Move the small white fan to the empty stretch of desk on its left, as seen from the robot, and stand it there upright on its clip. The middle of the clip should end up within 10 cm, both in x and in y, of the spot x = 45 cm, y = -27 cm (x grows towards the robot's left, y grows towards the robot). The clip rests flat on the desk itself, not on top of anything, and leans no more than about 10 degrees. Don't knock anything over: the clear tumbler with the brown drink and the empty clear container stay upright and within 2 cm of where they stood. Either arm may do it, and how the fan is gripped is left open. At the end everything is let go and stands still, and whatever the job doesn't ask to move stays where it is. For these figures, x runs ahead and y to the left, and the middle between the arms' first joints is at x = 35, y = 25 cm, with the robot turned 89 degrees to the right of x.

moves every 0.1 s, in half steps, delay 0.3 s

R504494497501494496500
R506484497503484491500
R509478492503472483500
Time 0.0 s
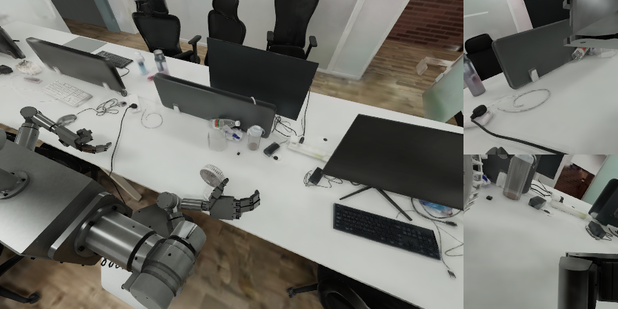C554 R506698339536536586416473547124e453698261 L309699423534539586593501463129e246682367

R508472490504462477500e562496412
R501474494499456474500e575486404
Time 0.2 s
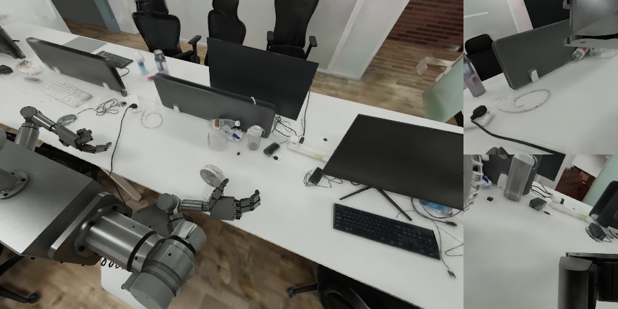C554 R507697338535534587414474544124e455698258 L309699423534539586593501463129e246682367

R495476495497452472500
R484482501493450473500
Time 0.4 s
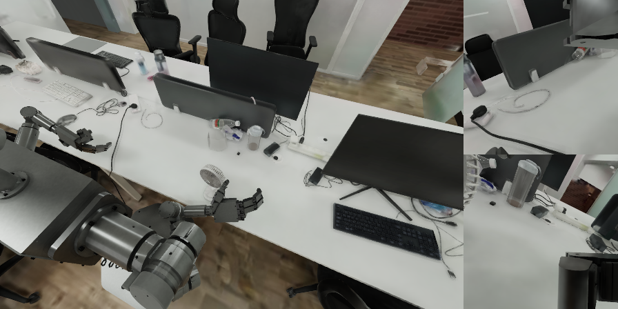C554 R508695337527531591408480534124e461698251 L309699423534539586593501463129e246682367

R477486506491450473500
R470488511488450476500
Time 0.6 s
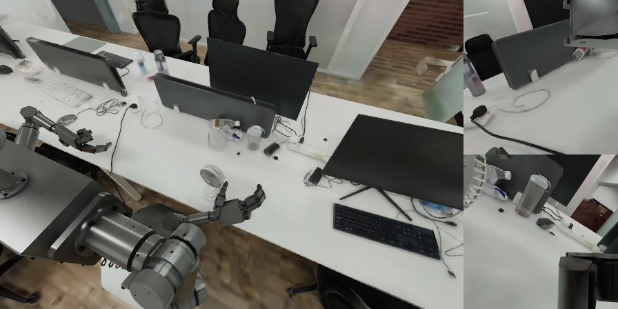C554 R509692336514528595402489518124e470696241 L309699423534539586593501463129e246682367

R464490516484450476500
R459494521482450481500
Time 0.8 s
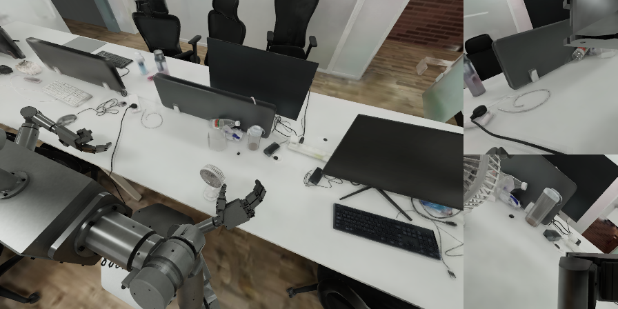C554 R507690336500530595400500500124e481692233 L309699423534539586593501463129e246682367

R458496526479450483500
R463494533473452486500
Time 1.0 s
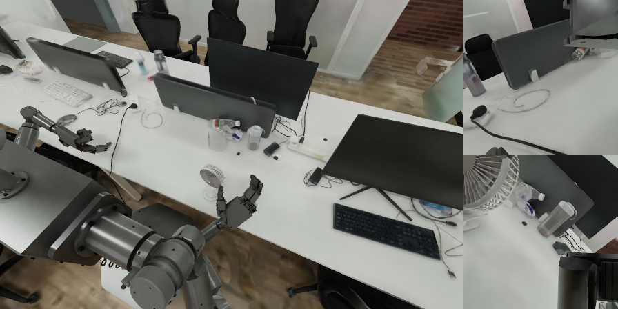C554 R504689338485535593402508482124e492687229 L309699423534539586593501463129e246682367

R466494538471452487500
R471492542468454491500
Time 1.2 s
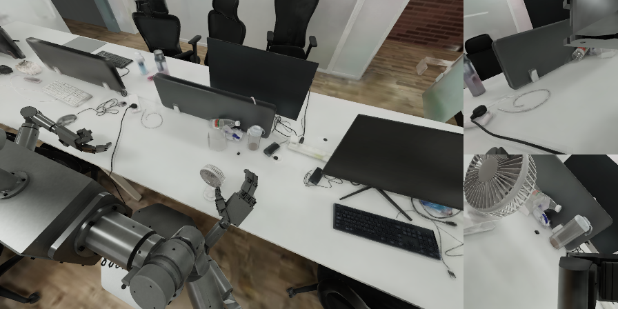C554 R500687340472542586408513463124e502680227 L309699423534539586593501463129e246682367

R475490545462456494500
R483490542461464497500
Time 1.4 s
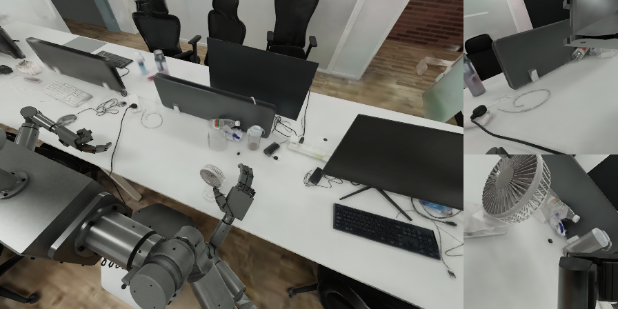C554 R497687344460552575416512447124e514672228 L309699423534539586593501463129e246682367

R488488539461470499500
R492492526469480499500
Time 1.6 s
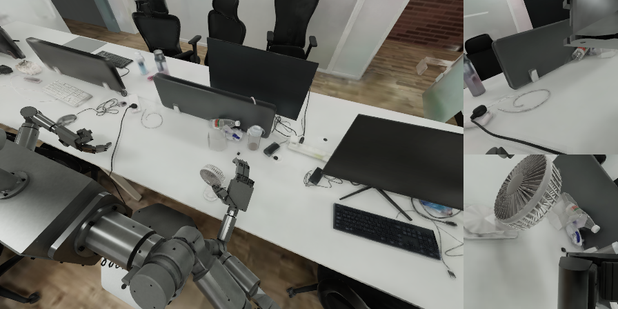C554 R494686348450561561426507433124e525660234 L309699423534539586593501463129e246682367

R497492515479488498500
R497498505490496500500
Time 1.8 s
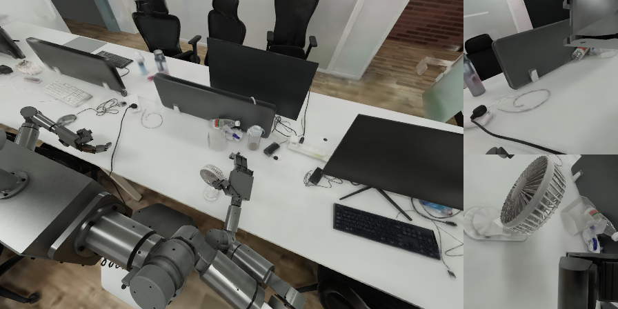C554 R493685353444569545435497424124e535646242 L309699423534539586593501463129e246682367

hold
hold
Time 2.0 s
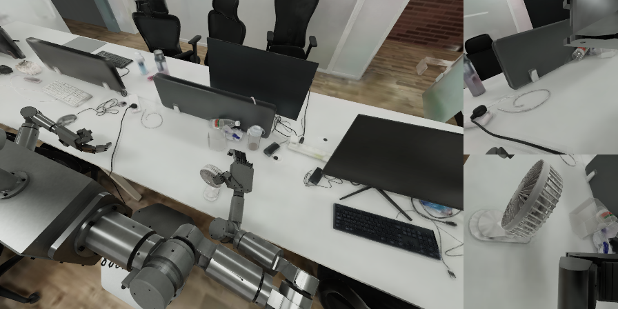C554 R493683356442573535440490421124e539635249 L309699423534539586593501463129e246682367

hold
hold
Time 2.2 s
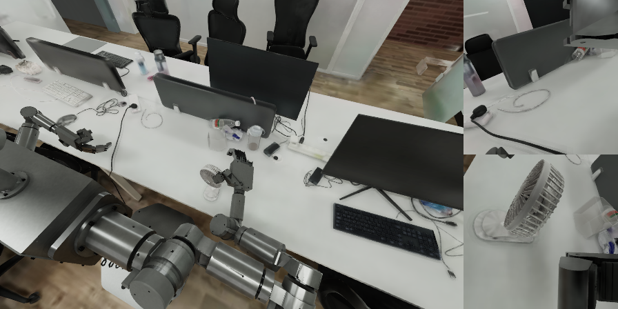C554 R493682356441574533441488421124e540632251 L309699423534539586593501463129e246682367

hold
hold
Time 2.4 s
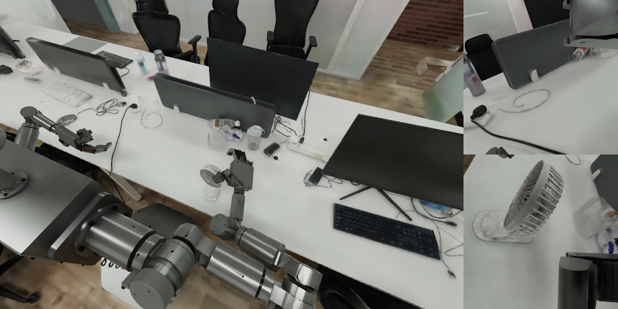C554 R493682356441574533440488421124e540632251 L309699423534539586593501463129e246682367

hold
hold
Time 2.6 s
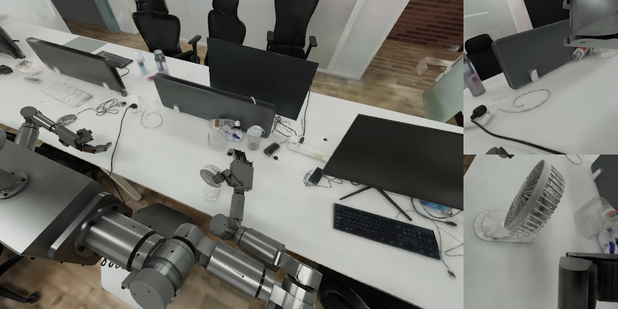C554 R492683356441574532441488421124e539633250 L309699423534539586593501463129e246682367

R492512501
R484524503498498498500
R469538509498498500493
R460550517498500502493
R459548519501500504496
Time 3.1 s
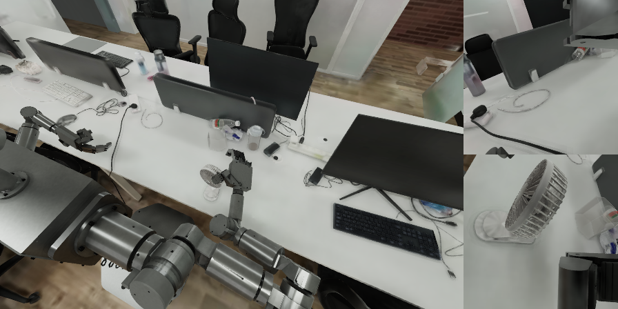C554 R491684356442575532441488420124e538637248 L309699423534539586593501463129e246682367

R461542519502500502493
R472530515500500500492
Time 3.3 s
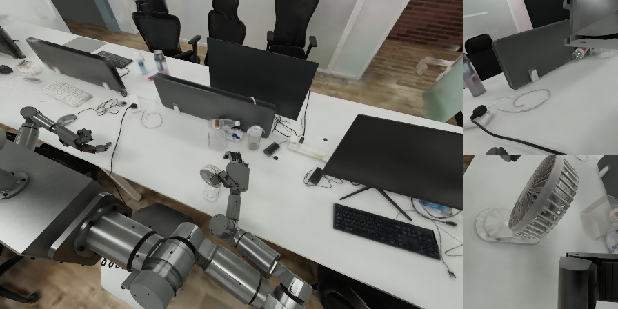C554 R488690357442576530441487420115e535646245 L309699423534539586593501463129e246682367

R480520512500500502494e486530511
R485516509500500502460
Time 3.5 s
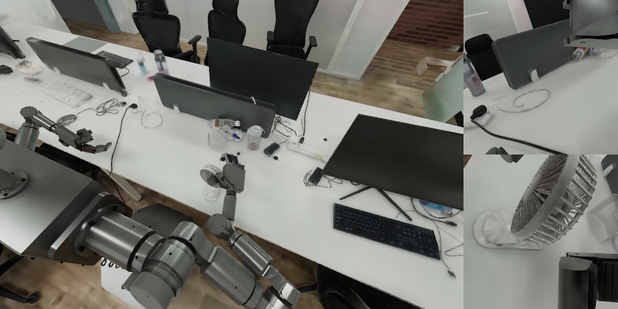C554 R484695359441575530441486420109e531656244 L309699423534539586593501463129e246682367

R489516506500500500460
R494508503500500500460
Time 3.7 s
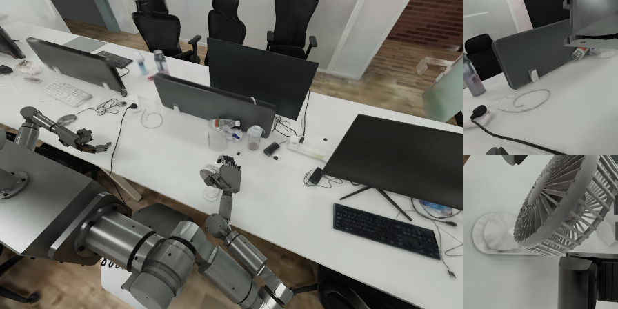C554 R481698360441575530442486420102e528662244 L309699423534539586593501463129e246682367

R498502500500500500460
R500500500500500500464
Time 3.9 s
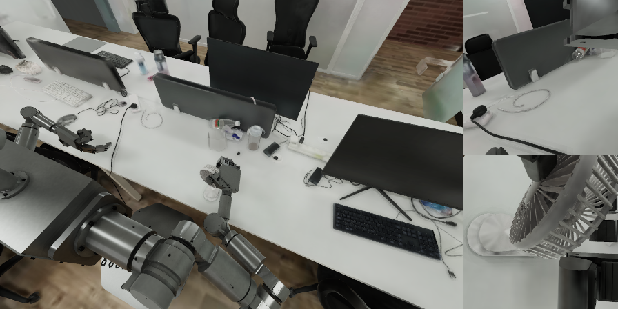C554 R480700361441575531441486420053e527664245 L309699423534539586593501463129e246682367

R500500500500500500463
R500500500500500500463
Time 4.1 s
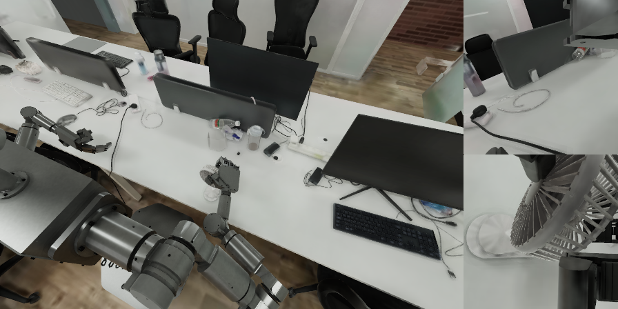C554 R479700361441575531441486420047e527665245 L309699423534539586593501463129e246682367

R498482502
R497462505
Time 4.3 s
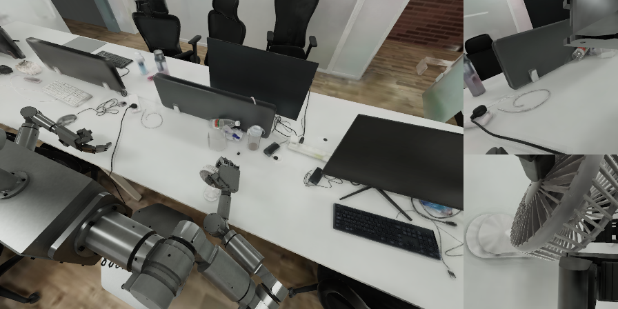C554 R479700361441575531441486420047e527665245 L309699423534539586593501463129e246682367

R477444522
R458434540
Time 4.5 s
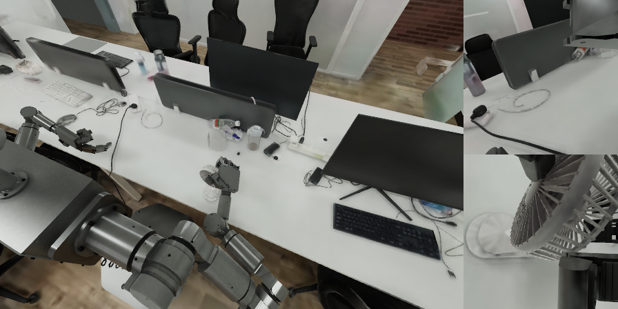C554 R479700361441575530441486420047e527664246 L309699423534539586593501463129e246682367

R430442563
R410458579e424592590
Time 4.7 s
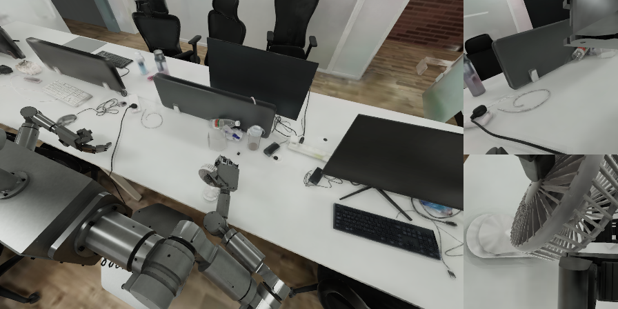C554 R478696362442576529441486420047e528664247 L309699423534539586593501463129e246682367

R399468587503500506490e403594598
R399478587503500506490
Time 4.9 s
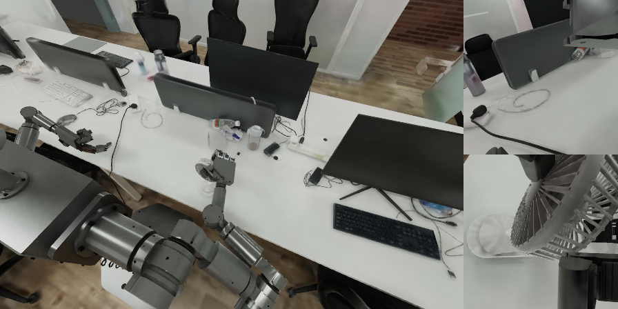C554 R473690367443577529441487420047e526668254 L309699423534539586593501463129e246682367

R399482587
R400486589e386542591
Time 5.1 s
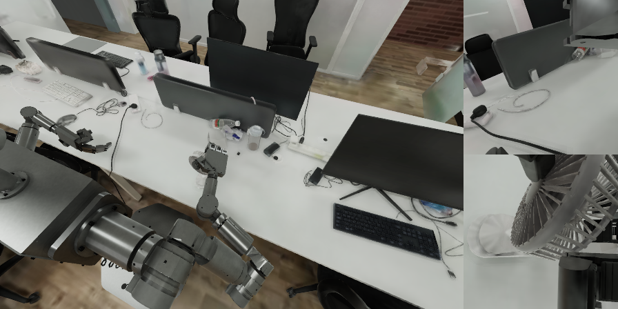C554 R463687376443577529441486420047e518677263 L309699423534539586593501463129e246682367

R402492588e377534576
R399494585
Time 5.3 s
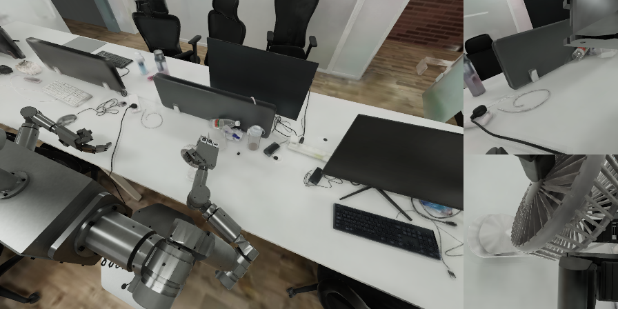C554 R453686385442576530441486420047e507683274 L309699423534539586593501463129e246682367

R399496587
R401498586e378494560
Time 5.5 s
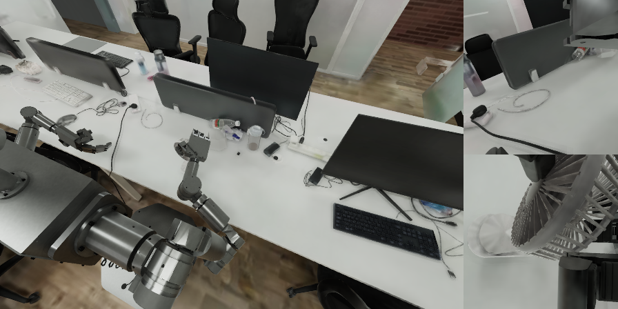C554 R442685394442576530441486420047e496687284 L309699423534539586593501463129e246682367

R401506586e370488547
R401510584
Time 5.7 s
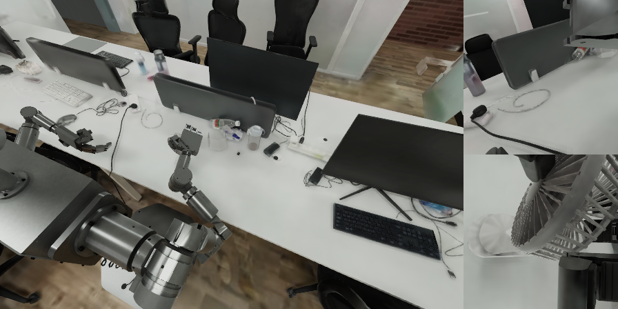C554 R432686403442575530441486421047e484688292 L309699423534539586593501463129e246682367

R413520574
R426526564
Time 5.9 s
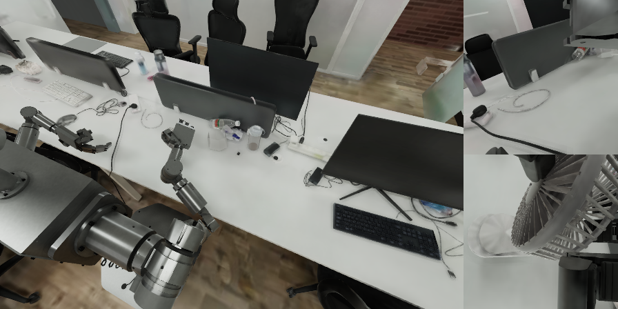C554 R422687412442576530441486421047e472687298 L309699423534539586593501463129e246682367

R454532539e438472519
R477530518e464488504
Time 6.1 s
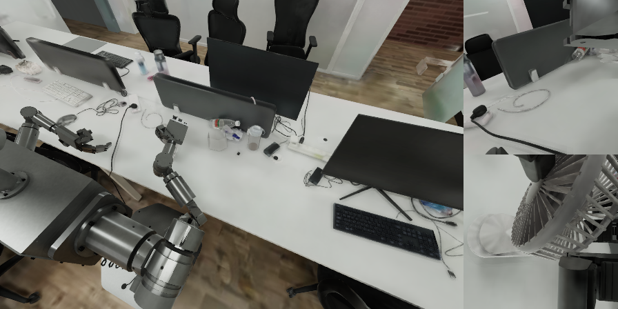C554 R412689421441575530441486420047e460684303 L309699423534539586593501463129e246682367

R491520508
R498504502
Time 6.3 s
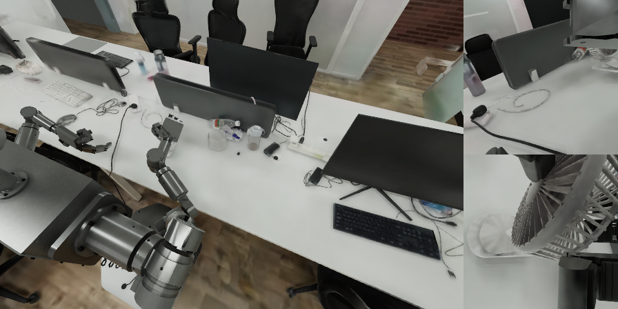C554 R405692427441575530441486420047e453680307 L309699423534539586593501463129e246682367

hold
hold
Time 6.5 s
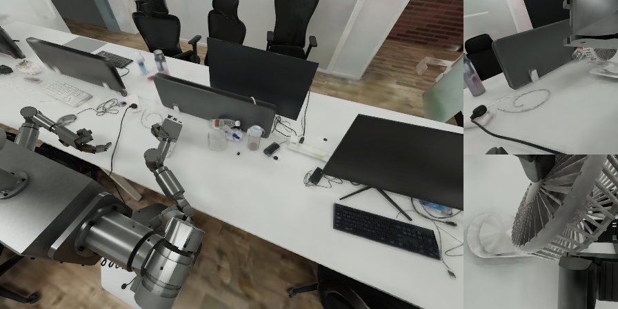C554 R404696428441575530441486421047e450679307 L309699423534539586593501463129e246682367

hold
R500506500
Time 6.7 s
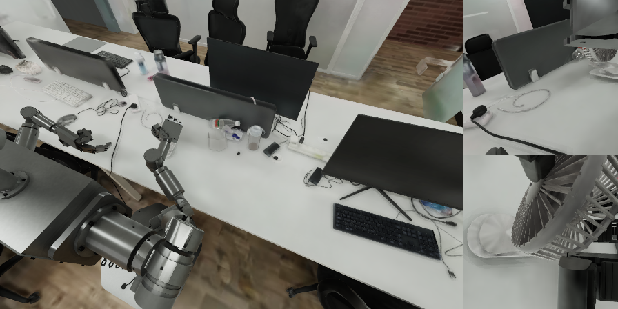C554 R404696428441575530441486421047e450679307 L309699423534539586593501463129e246682367

R498514500
R500518498
R500516498
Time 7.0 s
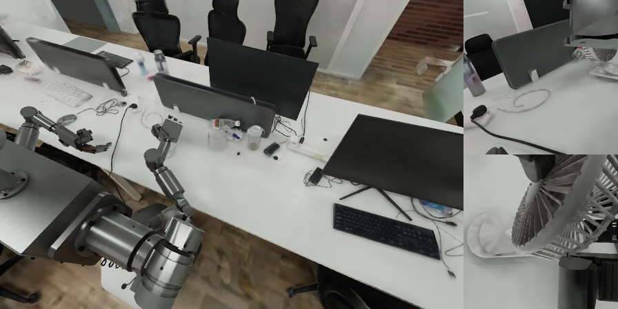C554 R404697428441575530441486421047e450679307 L309699423534539586593501463129e246682367

R500514500
R500512500
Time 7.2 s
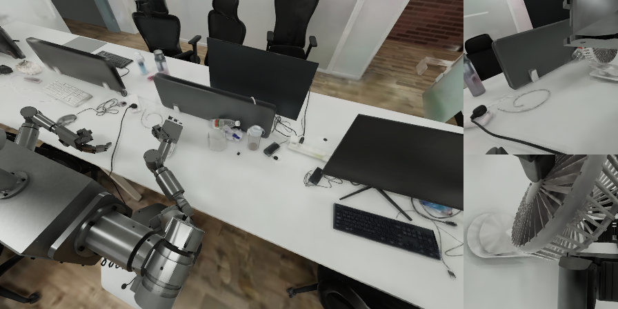C554 R404698428441575530441486421047e450679307 L309699423534539586593501463129e246682367

R500506500
hold
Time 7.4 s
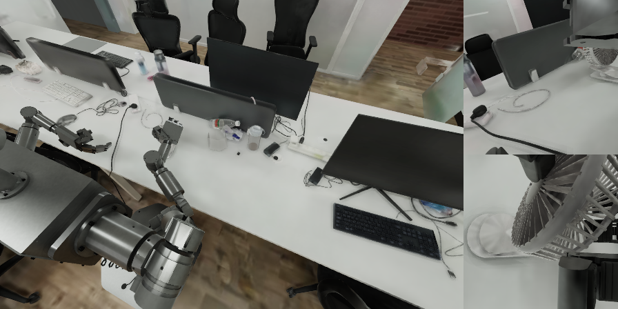C554 R404700428441575530441486421047e450679307 L309699423534539586593501463129e246682367

hold
hold
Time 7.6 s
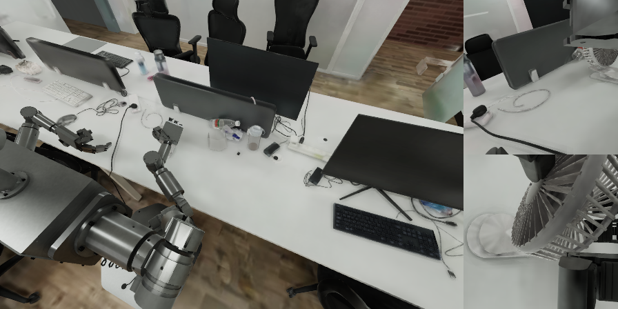C554 R404700428441575531441486421047e449679307 L309699423534539586593501463129e246682367

R500500500500500500540
R502502502500500502540
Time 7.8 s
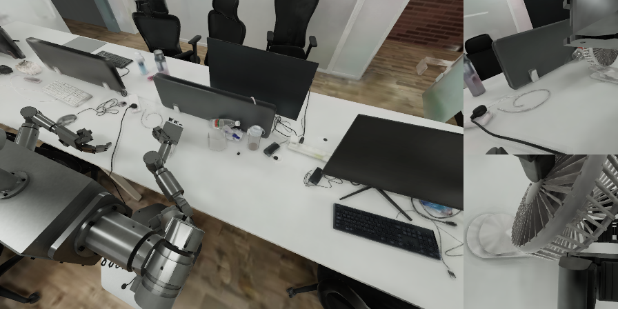C554 R404700428441575531441486421047e449679307 L309699423534539586593501463129e246682367

R511488496500500502540
R519478491500500498540
R531460482500500500540
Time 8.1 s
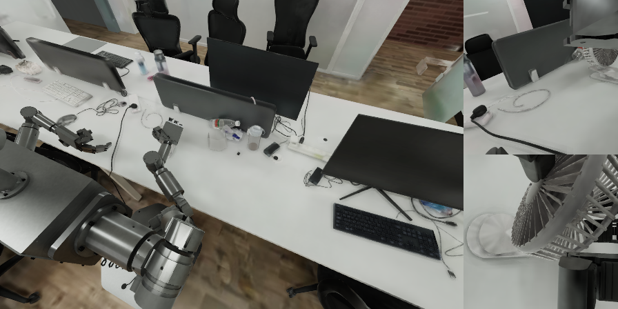C554 R404700428441574531441486420060e450679307 L309699423534539586593501463129e246682367

R545446476500500502521
R546442476500500502506
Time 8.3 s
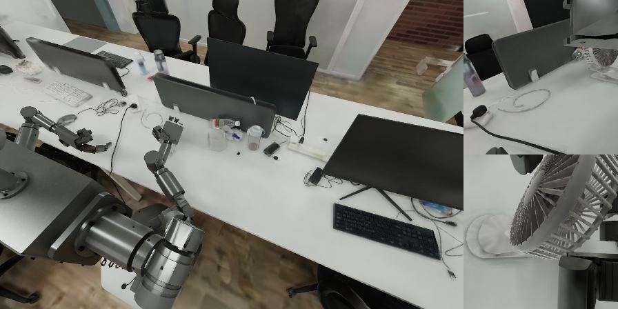C554 R405698428441574531441486420085e451680306 L309699423534539586593501463129e246682367

R546444476
R535456480e520512486
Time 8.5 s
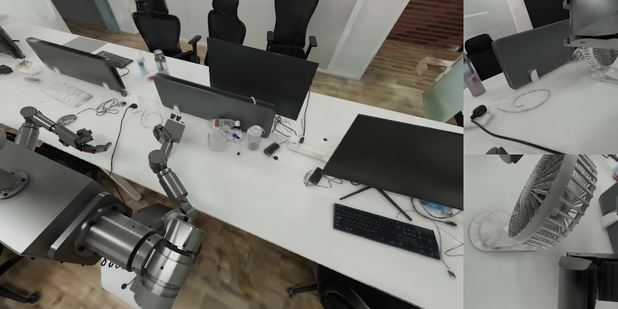C554 R409693426441575531441487421112e454682305 L309699423534539586593501463129e246682367

R526470485e506508487
R511486492
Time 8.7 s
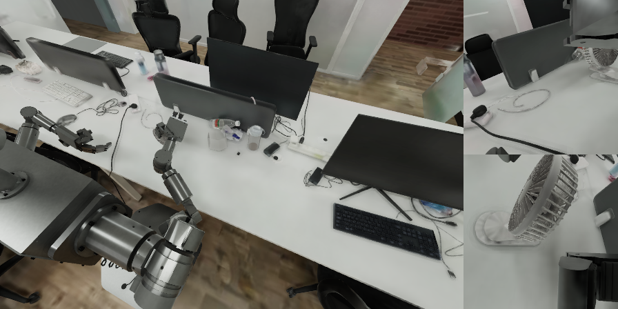C554 R414687423441574531441486421115e458684303 L309699423534539586593501463129e246682367

R502496498
hold
